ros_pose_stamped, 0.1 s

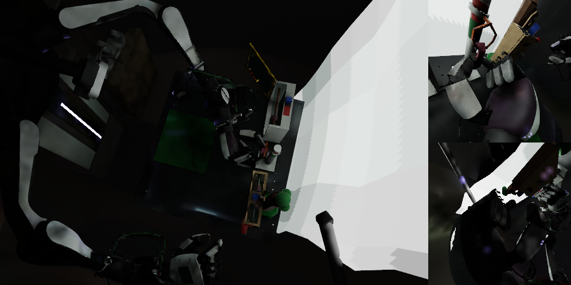R 529 -290 184, 34 87 -35, -76 3 -65, 26, tips 19 98 73, 20 47 77, 16 74 8, 35 72 0, 51 73 -14. L 610 15 89, 91 2 -42, 2 -100 0, 22, tips 33 -93 68, 30 -43 69, 21 -72 11, 36 -69 -3, 50 -67 -14. Camera 531 -268 1162, -7 25 -97, 97 26 0
right_pose: {position: {x: 0.5289, y: -0.2902, z: 0.1842}, orientation: {x: -0.687, y: 0.453, z: 0.120, w: 0.556}}
right_gripper: {position: 0.0257}
right_thumb: {thumb_x: 0.0187, thumb_y: 0.0982, thumb_z: 0.0730}
right_index: {index_x: 0.0201, index_y: 0.0471, index_z: 0.0770}
right_middle: {middle_x: 0.0159, middle_y: 0.0743, middle_z: 0.0085}
right_ring: {ring_x: 0.0352, ring_y: 0.0724, ring_z: -0.0004}
right_little: {little_x: 0.0515, little_y: 0.0731, little_z: -0.0142}
left_pose: {position: {x: 0.6104, y: 0.0150, z: 0.0886}, orientation: {x: -0.841, y: -0.006, z: -0.541, w: 0.006}}
left_gripper: {position: 0.0222}
left_thumb: {thumb_x: 0.0325, thumb_y: -0.0928, thumb_z: 0.0679}
left_index: {index_x: 0.0303, index_y: -0.0428, index_z: 0.0690}
left_middle: {middle_x: 0.0205, middle_y: -0.0718, middle_z: 0.0115}
left_ring: {ring_x: 0.0356, ring_y: -0.0695, ring_z: -0.0030}
left_little: {little_x: 0.0501, little_y: -0.0675, little_z: -0.0144}

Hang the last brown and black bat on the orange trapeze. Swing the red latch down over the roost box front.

right_pose: {position: {x: 0.5288, y: -0.2899, z: 0.1839}, orientation: {x: -0.687, y: 0.453, z: 0.121, w: 0.556}}
right_gripper: {position: 0.0325}
right_thumb: {thumb_x: 0.0188, thumb_y: 0.0976, thumb_z: 0.0729}
right_index: {index_x: 0.0201, index_y: 0.0474, index_z: 0.0769}
right_little: {little_x: 0.0515, little_y: 0.0731, little_z: -0.0141}
left_pose: {position: {x: 0.6105, y: 0.0150, z: 0.0841}, orientation: {x: -0.843, y: -0.009, z: -0.538, w: 0.007}}
left_gripper: {position: 0.0322}
left_thumb: {thumb_x: 0.0325, thumb_y: -0.0929, thumb_z: 0.0680}
left_index: {index_x: 0.0303, index_y: -0.0427, index_z: 0.0690}
left_little: {little_x: 0.0500, little_y: -0.0675, little_z: -0.0145}
